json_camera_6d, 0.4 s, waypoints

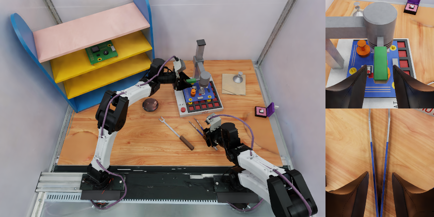R 224 134 1000, -43 -29 86, 84 -47 26, 38. L 135 -137 1005, 98 -6 18, 15 84 -53, 40. Camera 966, -4 -52 -85
{"right": {"position": [0.224, 0.134, 1.000], "rotation": [-0.329, -0.832, -0.446, 0.843, -0.471, 0.258], "gripper": 0.038}, "left": {"position": [0.135, -0.137, 1.005], "rotation": [0.121, -0.544, -0.830, 0.153, 0.837, -0.526], "gripper": 0.040}}

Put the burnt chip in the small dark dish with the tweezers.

{"right": {"position": [0.227, 0.142, 1.012], "rotation": [-0.327, -0.838, -0.437, 0.850, -0.464, 0.252], "gripper": 0.036}, "left": {"position": [0.079, -0.108, 1.004], "rotation": [0.259, -0.568, -0.782, 0.156, 0.823, -0.546], "gripper": 0.041}}
